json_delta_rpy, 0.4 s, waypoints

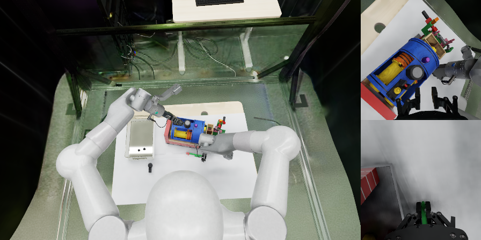R 378 -127 13, 0 0 -100, -96 27 0, 7. L 490 0 261, -4 -63 -78, -73 -51 45, 21. Camera 30 4 1229, 43 -1 -90, -6 -100 -2

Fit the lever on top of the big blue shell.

{"right": {"position": {"x": -4.4, "y": 0.8, "z": 25.8}, "rotation": {"roll": -0.3, "pitch": 0.1, "yaw": -1.7}, "grip": 0.00}, "left": {"rotation": {"roll": -0.1, "pitch": 0.1, "yaw": 0.1}, "grip": 0.28}}
